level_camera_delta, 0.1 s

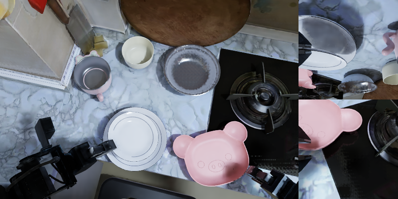R 295 707 13, -25 90 36, 73 42 -54, 21. L -111 688 88, 65 63 41, 57 -77 29, 4. Camera 782, 0 95 31, 100 0 0

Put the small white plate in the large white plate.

R500500500500500500499 L505505501499502501496
